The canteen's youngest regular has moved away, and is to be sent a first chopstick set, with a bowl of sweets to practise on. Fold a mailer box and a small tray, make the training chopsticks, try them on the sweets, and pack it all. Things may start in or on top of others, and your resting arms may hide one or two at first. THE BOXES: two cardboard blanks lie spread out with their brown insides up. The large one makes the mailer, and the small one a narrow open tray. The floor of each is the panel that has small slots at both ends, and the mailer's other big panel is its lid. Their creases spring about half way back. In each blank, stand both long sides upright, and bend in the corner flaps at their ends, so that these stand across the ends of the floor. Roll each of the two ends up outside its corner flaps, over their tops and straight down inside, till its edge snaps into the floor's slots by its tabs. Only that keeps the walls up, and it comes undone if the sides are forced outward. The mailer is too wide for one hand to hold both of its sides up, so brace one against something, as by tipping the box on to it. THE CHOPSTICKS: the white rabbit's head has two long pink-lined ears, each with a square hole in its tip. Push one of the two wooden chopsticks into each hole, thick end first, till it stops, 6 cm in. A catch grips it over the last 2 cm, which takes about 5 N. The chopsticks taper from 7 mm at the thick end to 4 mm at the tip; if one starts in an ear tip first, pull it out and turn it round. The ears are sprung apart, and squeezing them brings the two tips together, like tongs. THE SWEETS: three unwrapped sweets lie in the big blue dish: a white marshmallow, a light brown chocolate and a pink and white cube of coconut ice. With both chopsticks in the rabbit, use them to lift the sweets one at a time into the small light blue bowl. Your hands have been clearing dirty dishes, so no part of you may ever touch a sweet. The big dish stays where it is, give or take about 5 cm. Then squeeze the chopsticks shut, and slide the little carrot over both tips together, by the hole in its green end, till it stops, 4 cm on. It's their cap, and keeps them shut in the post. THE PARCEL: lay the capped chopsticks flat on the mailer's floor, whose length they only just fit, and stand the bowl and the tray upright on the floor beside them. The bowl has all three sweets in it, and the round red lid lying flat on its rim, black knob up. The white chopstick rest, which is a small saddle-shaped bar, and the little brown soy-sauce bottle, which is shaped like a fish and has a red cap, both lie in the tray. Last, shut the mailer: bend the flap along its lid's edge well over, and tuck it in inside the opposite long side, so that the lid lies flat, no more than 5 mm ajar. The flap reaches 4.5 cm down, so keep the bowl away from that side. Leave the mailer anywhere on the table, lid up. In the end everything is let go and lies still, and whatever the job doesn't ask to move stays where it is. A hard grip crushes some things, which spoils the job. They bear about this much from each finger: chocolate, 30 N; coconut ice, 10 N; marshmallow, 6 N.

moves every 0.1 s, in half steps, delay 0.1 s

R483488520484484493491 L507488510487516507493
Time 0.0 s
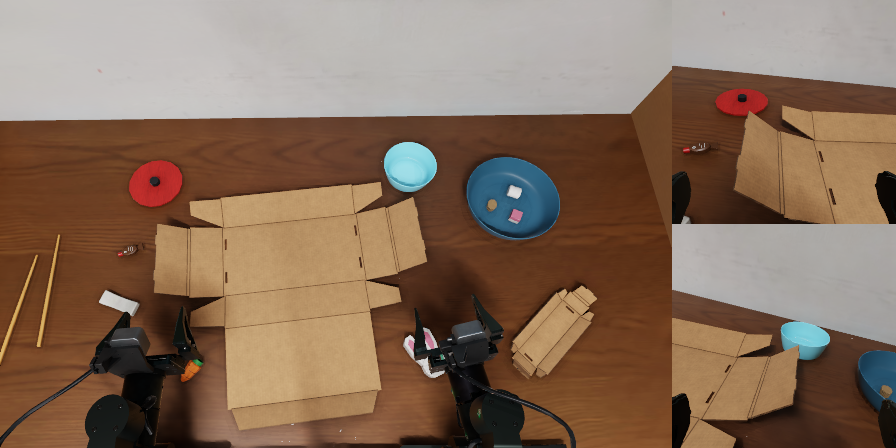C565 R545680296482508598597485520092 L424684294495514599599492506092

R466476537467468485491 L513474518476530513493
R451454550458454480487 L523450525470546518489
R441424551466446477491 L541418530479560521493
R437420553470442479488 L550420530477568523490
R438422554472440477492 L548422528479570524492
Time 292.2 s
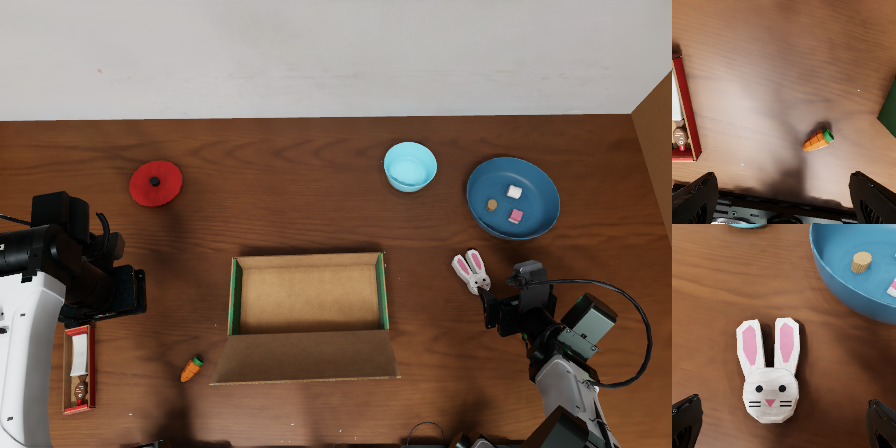C565 R579707312479558578597501525080 L411678292498600504597501523067

R479508490501490499500 L395544415530514504500
R479508490500490500500 L412568421527516501500
R479508490500490500500 L426584432528520500500
R479508490501490499500 L446600446528524497500
R479506490501490499500 L459608456527524496500
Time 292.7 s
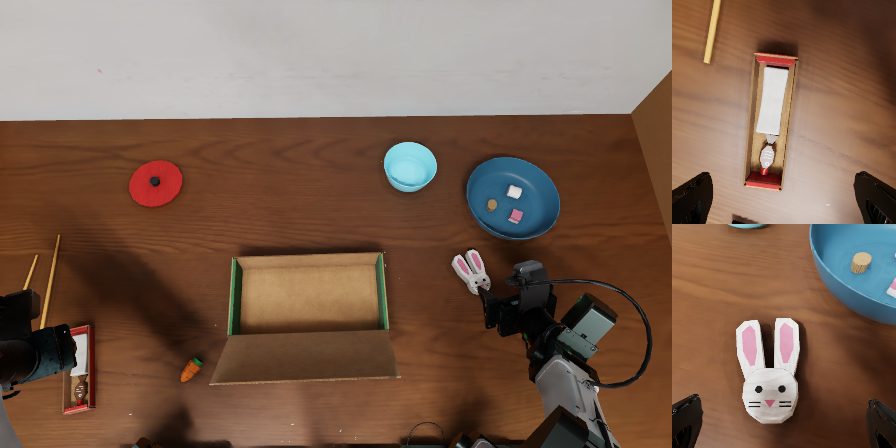C565 R579707312479558578597501525080 L381690276486596525594505533070

R479508490500490500500 L496572479518526493500
R479508490501490499500 L525540497511524489500
R479506490501490499500 L534510511511522491500
R479508490501490499500 L530506510510516493500
R479508490501490499500 L528506506507512493500
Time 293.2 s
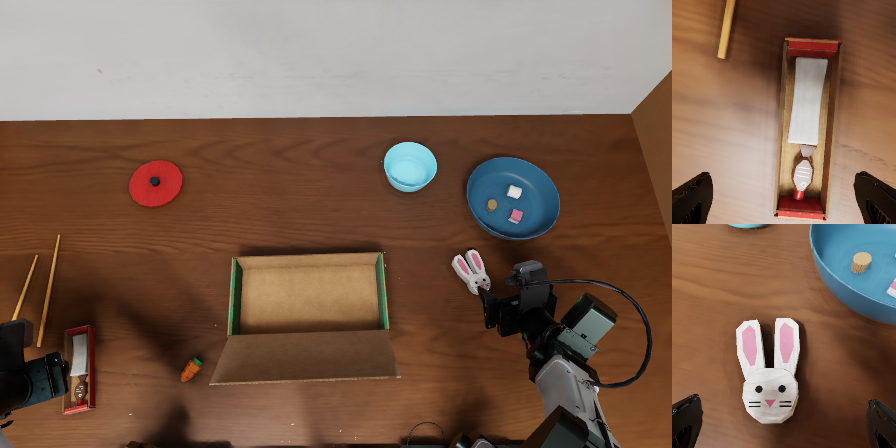C565 R579707312479558578597501525080 L375701272487594533596503527070

R479508490501490499500 L528506506506510491500
R479506490501490499500 L527506504506508491500
R479506490501490499500 L527506504506508491500
R483502494501492499500 L527506504506508491500
R484502496503492500500 L527506504506508491500
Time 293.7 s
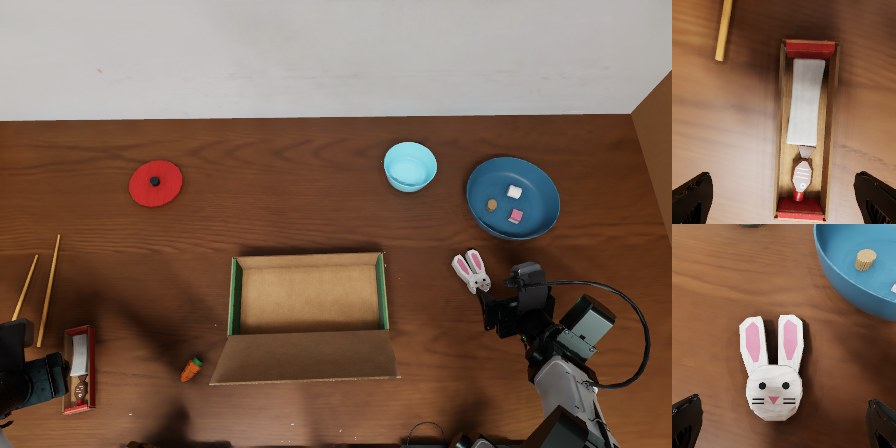C565 R578707312478559578596501526080 L375701272488593534596503526070

R484502496503492500500 L527506504506508491500
R483502494501492501500 L527506504506508491500
R484504493500492500500 L524504504504508493500
R486504494500492500500 L518502501501506496500
R486502494500492500500 L510498501
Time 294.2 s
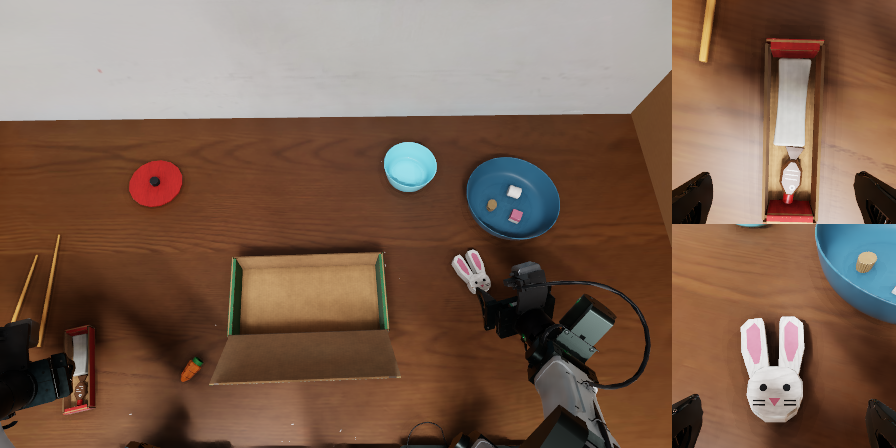C565 R578707312478558578596500527080 L377702272491593535597500524070

R486502494500494500500 L508498500
R487502496500494500500 L508498500
R487502496501494499500 L508498500
R487502496501494499500 L508498500
R487502496500494500500 L508498500
R487502496501494499500 L506498500
